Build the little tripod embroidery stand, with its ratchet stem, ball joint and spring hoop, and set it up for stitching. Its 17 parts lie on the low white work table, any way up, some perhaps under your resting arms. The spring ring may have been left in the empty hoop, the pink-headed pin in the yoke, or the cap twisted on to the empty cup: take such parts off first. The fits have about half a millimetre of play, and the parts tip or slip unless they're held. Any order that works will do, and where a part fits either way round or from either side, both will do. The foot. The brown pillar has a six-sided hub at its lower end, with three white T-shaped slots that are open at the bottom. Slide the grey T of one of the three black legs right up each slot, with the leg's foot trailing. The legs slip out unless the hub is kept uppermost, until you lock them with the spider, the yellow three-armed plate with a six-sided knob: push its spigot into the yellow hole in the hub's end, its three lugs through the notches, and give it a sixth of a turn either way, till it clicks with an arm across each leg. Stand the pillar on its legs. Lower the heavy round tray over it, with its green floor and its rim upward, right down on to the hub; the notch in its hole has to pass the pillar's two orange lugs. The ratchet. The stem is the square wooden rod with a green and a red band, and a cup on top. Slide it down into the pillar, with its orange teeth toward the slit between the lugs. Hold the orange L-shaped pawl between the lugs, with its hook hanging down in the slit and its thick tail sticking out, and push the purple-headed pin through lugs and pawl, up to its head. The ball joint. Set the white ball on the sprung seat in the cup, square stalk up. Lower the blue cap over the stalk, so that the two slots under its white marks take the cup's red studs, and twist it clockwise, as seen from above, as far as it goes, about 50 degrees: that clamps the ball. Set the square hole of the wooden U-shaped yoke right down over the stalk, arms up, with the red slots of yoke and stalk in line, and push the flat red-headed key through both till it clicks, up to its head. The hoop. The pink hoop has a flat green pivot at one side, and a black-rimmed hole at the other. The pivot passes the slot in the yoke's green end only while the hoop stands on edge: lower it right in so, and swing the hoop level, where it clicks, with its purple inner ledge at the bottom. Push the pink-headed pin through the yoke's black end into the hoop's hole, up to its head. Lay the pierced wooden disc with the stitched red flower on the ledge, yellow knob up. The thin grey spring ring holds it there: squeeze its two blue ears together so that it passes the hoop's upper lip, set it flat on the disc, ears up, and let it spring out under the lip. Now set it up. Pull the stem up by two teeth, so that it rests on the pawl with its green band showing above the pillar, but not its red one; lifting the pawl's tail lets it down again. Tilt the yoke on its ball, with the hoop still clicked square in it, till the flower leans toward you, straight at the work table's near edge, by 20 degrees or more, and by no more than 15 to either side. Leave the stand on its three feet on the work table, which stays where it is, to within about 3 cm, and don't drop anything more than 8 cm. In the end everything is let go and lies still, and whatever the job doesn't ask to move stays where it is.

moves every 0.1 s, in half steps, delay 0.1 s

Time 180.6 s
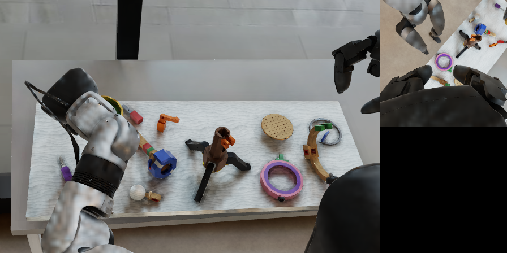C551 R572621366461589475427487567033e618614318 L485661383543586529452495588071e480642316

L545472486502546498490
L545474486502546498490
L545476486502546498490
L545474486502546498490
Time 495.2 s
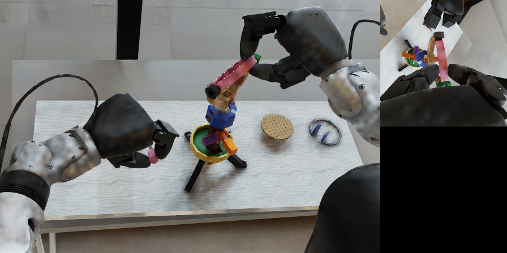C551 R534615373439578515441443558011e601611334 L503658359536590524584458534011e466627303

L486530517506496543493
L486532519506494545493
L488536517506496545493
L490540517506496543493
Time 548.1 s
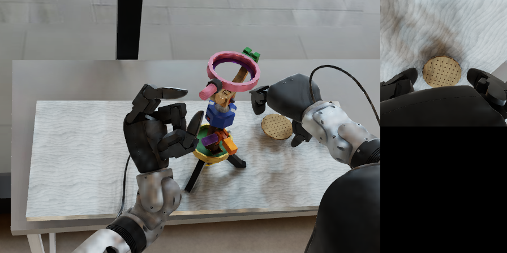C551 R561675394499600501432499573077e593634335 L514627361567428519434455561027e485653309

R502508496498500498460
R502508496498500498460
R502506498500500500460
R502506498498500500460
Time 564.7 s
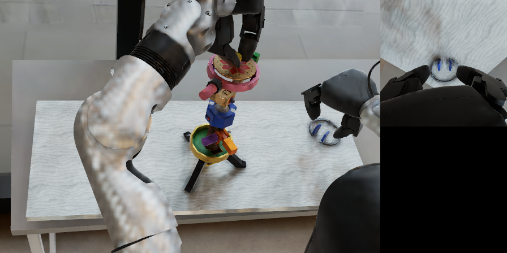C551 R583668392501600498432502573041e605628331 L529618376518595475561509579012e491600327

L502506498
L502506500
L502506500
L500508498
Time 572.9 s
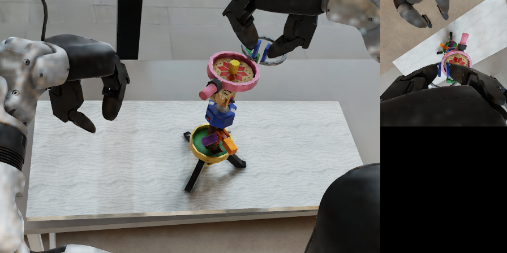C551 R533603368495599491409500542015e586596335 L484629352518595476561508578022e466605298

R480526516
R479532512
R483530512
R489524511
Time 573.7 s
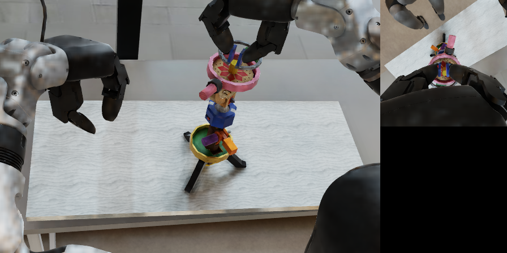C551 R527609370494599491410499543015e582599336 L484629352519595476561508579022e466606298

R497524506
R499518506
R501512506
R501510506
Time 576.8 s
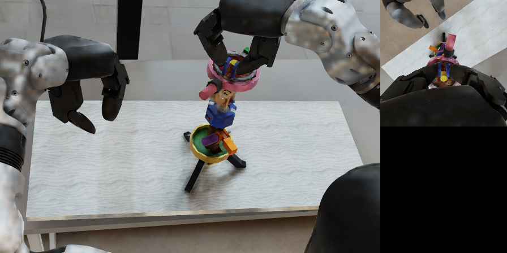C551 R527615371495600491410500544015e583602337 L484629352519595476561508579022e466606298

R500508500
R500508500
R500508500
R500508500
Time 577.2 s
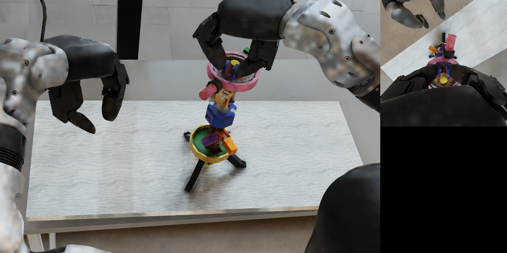C551 R527617371495599491410500544015e583602338 L484629352519595476561508579022e466606298

R500504500
hold
hold
hold
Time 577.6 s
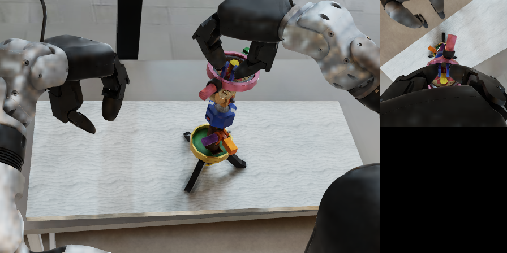C551 R527617371495600492410499544015e583603338 L484629352519595476561508579022e466606298

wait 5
R500502500500500498526
R502500500500500500526
R503498506500492500540
R505494509500486500540
R505488511500484500536
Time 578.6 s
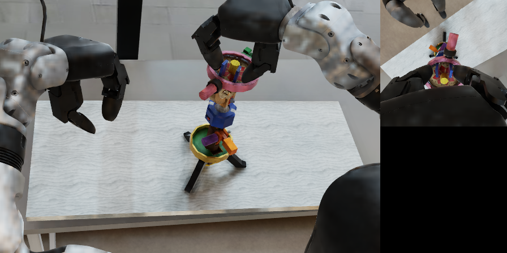C551 R528618372497600491409501542042e583603338 L484629352519595476561508579022e466606298

R501486506500484502540
R501488506500484502540
R499490506500482502534
R499490506500482502524
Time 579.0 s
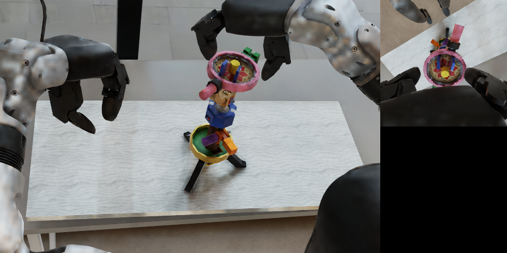C551 R529618374500600491406503534077e583603338 L484629352519595476561508579022e466606298

R498490502502488504516
R498488500502492504511
R494486495501494506508
R494488495501496506507
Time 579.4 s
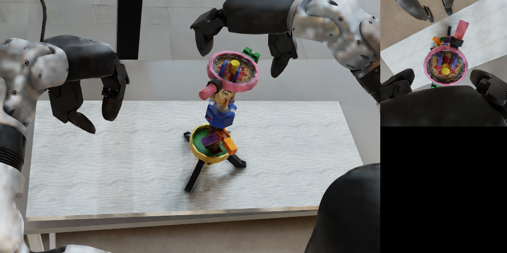C551 R530618375501600491405504530087e582603338 L484629352519595476561508579022e466606298

R492488495501498506506
R492488495500498504505
R494490497500498504505
R496492498500498502505
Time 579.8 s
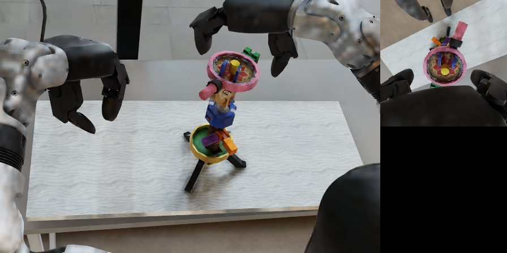C551 R529617375499600491404502529088e582603338 L484629352519595476561508579022e466606298

R498496498502500500505
R500496500502500500505
R500498500500500500505
R500500500500500500505
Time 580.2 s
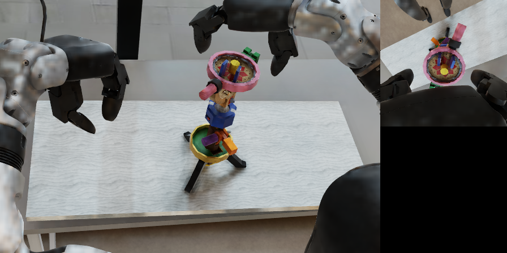C551 R529617374499600491404501529089e582603338 L484629352519595476561508579022e466606298

hold
hold
hold
hold
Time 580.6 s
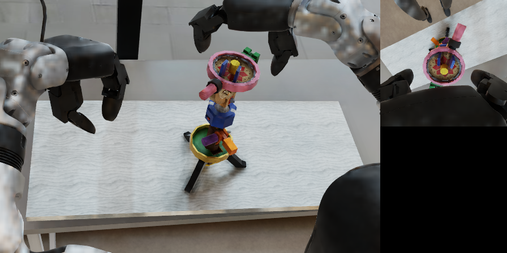C551 R529617374499600491404501529089e582603338 L484629352519595476561508579022e466606298

R500512500
R500520500
R500526500
R502518500
R502516500
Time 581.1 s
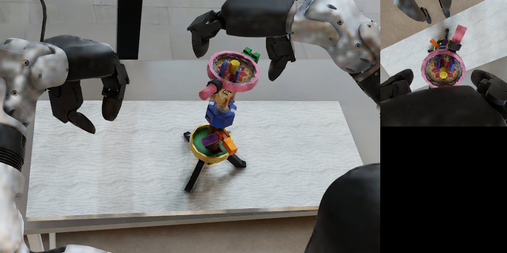C551 R529619374498600490404500528089e583605338 L484629352519595476561508579022e466606298

R502518502
R502520502
R502518502502500500500
R502516502
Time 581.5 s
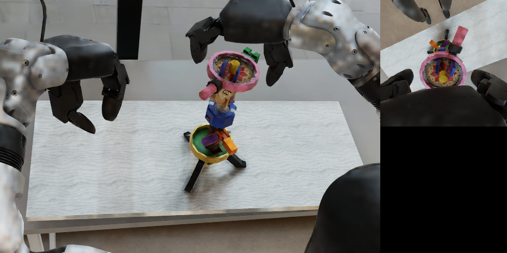C551 R529621373497599490404500528089e584606338 L484629352519595476561508579022e466606298

R502514502
R502512502
R504508502
R504506502
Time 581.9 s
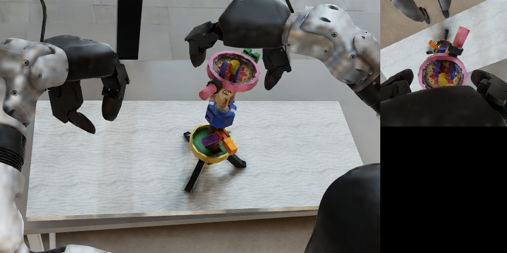C551 R528623373497600491404499527089e584607339 L484629352519595476561508579022e466606298

R504504504500502498460
R502506504500502498460
R504506504500502498460
R502504502500502498460
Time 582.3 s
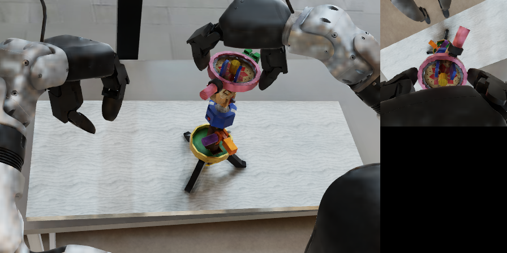C551 R529623373497600491404499528074e584607339 L484629352519595476561508579022e466606298

R502504502500502500460
R502504502500502500460
R502504500
R502504500
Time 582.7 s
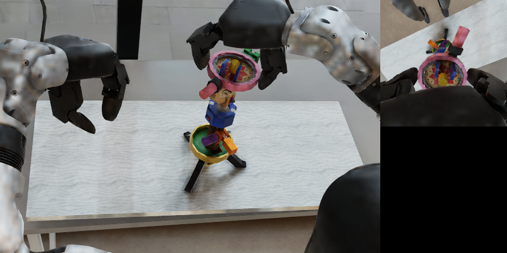C551 R528623374497600492404499528074e584607339 L484629352519595476561508579022e466606298

R502504500
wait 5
R500496500
R500490500
R500484498
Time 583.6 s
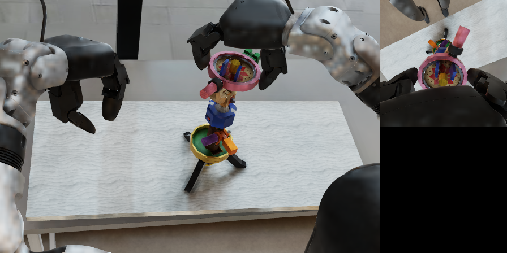C551 R529623374497600491404499529074e584607339 L484629352519595476561508579022e466606298

R498478498
R496474498
R496470500
R494470497504498504490
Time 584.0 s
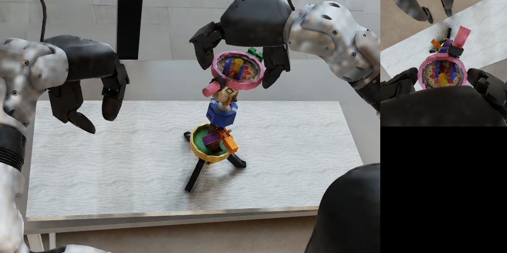C551 R530623374500600490405503530074e584606339 L484629352519595476561508579022e466606298

R490474497503496506490
R488476497503496508490
R490476497503498508490
R490476497505498509490
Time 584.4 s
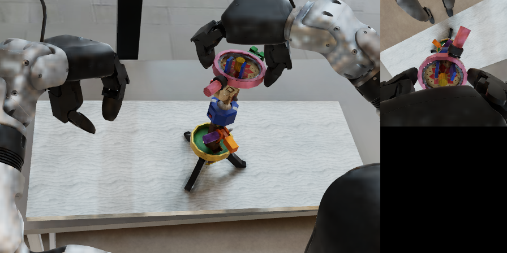C551 R530622374501599489405504529074e583605338 L484629352519595476561508579022e466606298

R490476495505498507490
R492480497503498506490
R494486499
R498494500
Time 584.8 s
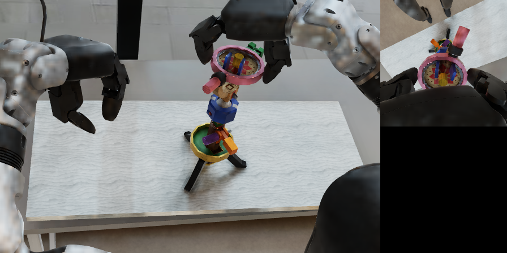C551 R529619374498600491404501529074e583605338 L484629352519595476561508579022e466606298

hold
hold
hold
hold
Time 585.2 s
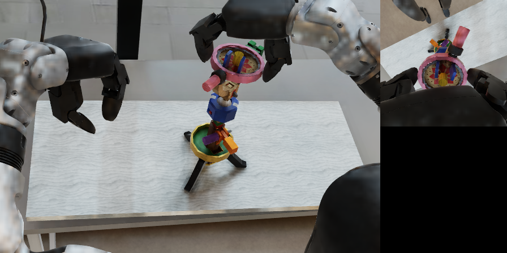C551 R529619374498600491404500529074e583605338 L484629352519595476561508579022e466606298

R500504500
R500508500
R500512502
R502516502
R502514502
R504514500
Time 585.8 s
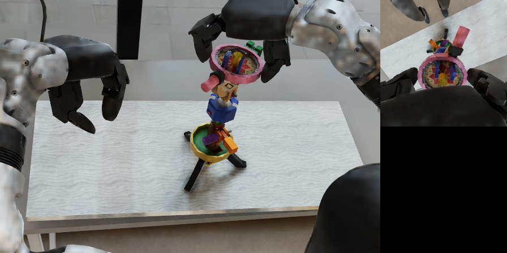C551 R529620374496600492404499529074e584605338 L484629352519595476561508579022e466606298

R504512502
R502512500
R502512502
R502512500
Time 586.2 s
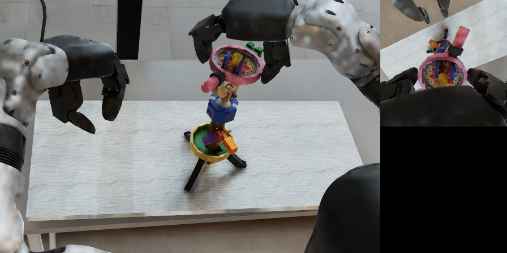C551 R529620374496600491404499529074e584605338 L484629352519595476561508579022e466606298

R502508500
hold
hold
hold
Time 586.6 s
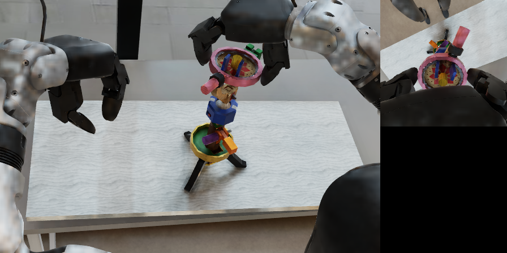C551 R529621374497600491404500529074e585606338 L484629352519595476561508579022e466606298

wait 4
R501500494508500501490
R499500490516500501490
R497500484520500502490
R497502484522502500490
R497502484522502500490
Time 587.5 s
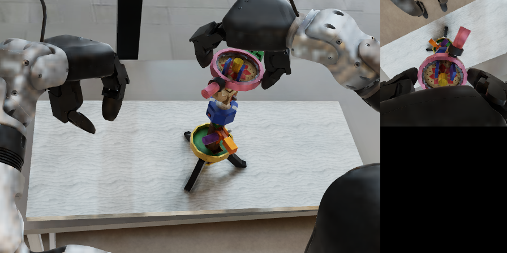C551 R529621371496600501404496529074e588606338 L484629352519595476561508579022e466606298

R497502484522500500490
R497504484522500500490
R497504484522500500490
R497504486522502500490
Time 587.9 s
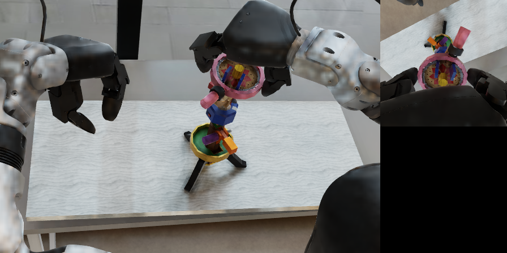C551 R529621369496599514405492529074e591607337 L484629352519595476561508579022e466606298

R497506486522502500490
R499506486522502500490
R499506486522502500490
R499508486520500500490
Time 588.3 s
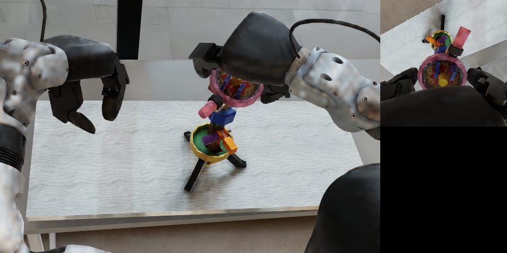C551 R529622366497596527405489529074e592607337 L484629352519595476561508579022e466606298

R499508486522500502490
R499508486522502502490
R499508488522502500490
R499510488522502500490
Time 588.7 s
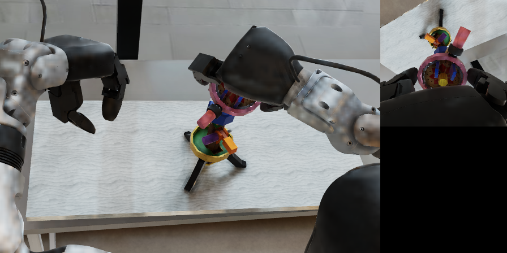C551 R529623363497592540405485527074e593608337 L484629352519595476561508579022e466606298

R499510488522502500490
R501508492514502501490
R500504498
hold
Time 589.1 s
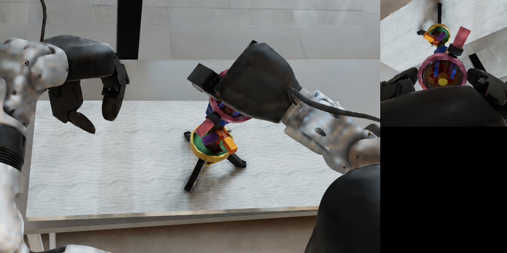C551 R529624362497588548405482526074e592609337 L484629352519595476561508579022e466606298

hold
hold
R500502500500500500523
R500500500500500500523
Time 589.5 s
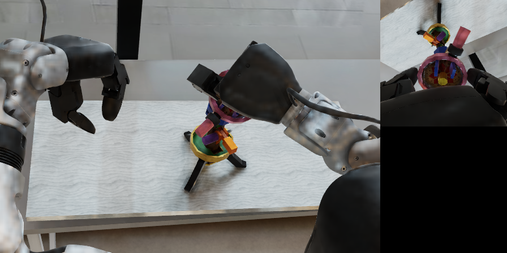C551 R529624362497588548405482526074e592609337 L484629352519595476561508579022e466606298

R500492496500500500520
R501478492502500502513
R499466486502500502510
R500460482502500502508
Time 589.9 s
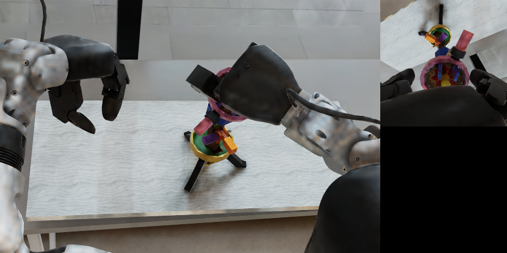C551 R529624361498588547405483527087e592608337 L484629352519595476561508579022e466606298

R502452478502500504506
R502448474502500504505
R522444476500500504505
R542444480500500502505
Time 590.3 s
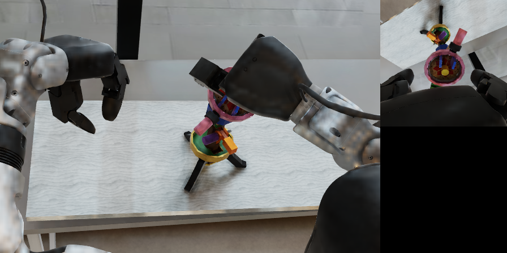C551 R530616357497588548405483527088e595604335 L484629352519595476561508579022e466606298

R564456484500500502505
R568466480500498502505
R558478481498496502505
R556494485498496504505
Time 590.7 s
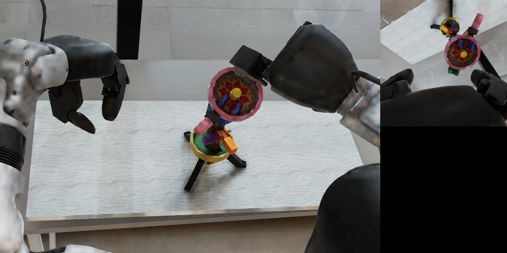C551 R543609355498588547406482529089e605603328 L484629352519595476561508579022e466606298

R563506490
R561510494498498504500
R557514493
R556520497498496504500
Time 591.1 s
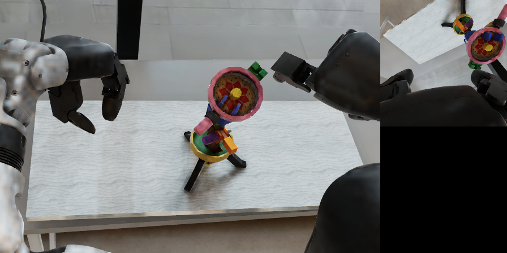C551 R554612355496589546407481530089e616605317 L484629352519595476561508579022e466606298

R554520499
R552522503497496506500
R558526507495498508500
R554526507495500506500
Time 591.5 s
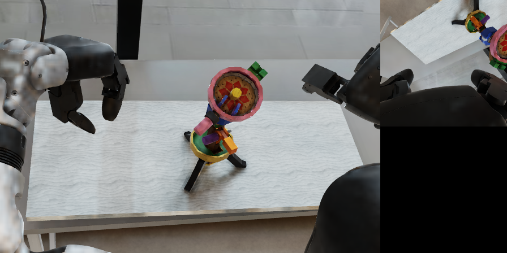C551 R566617356496589545407480532089e621605305 L484629352519595476561508579022e466606298

R547526508495498506500
R543526510497498506500
R543524512497500506500
R537520509
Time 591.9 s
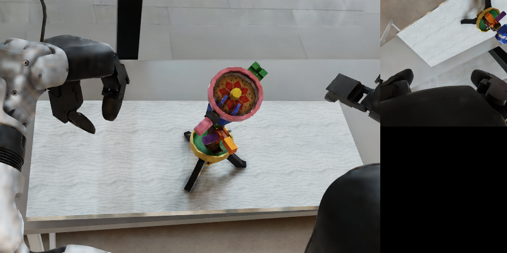C551 R574622357494590543408478531089e622604298 L484629352519595476561508579022e466606298

R526512506
R522510506
R520508506
R522510506498504502500
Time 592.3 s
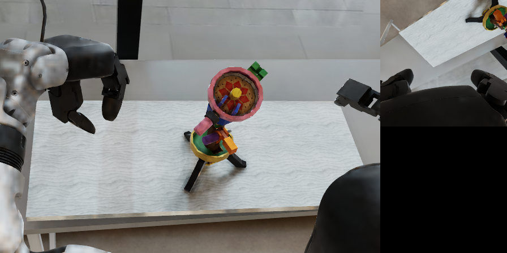C551 R578624358493590543407478531089e622603296 L484629352519595476561508579022e466606298

R520508506
R518508506
R520506506
R520506504
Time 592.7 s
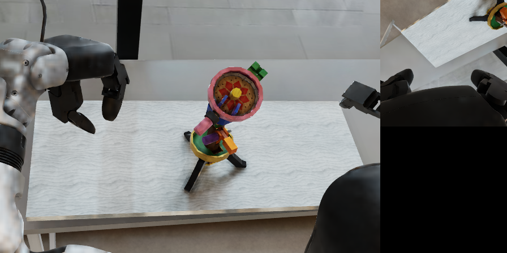C551 R580626359493590542408478532089e622603296 L484629352519595476561508579022e466606298

R514502503
R508500503
R504498502
hold
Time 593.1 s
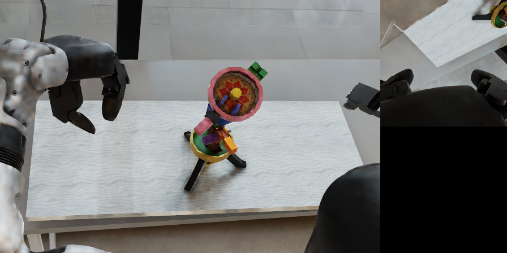C551 R582626359493590542408478532089e622603296 L484629352519595476561508579022e466606298

hold
hold
hold
hold
hold
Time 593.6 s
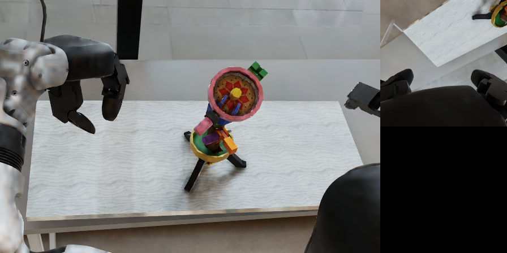C551 R582626359493590542408478532089e622603296 L484629352519595476561508579022e466606298

hold
hold
hold
hold
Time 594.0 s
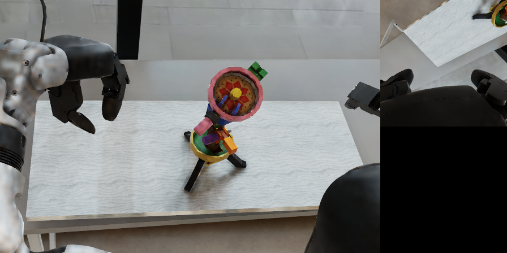C551 R582626359493590542408478532089e622603296 L484629352519595476561508579022e466606298

hold
hold
hold
hold
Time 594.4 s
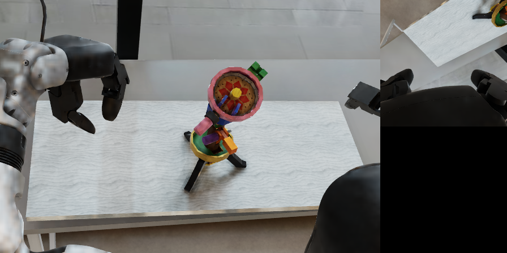C551 R582626359493590542408478532089e622603296 L484629352519595476561508579022e466606298

done
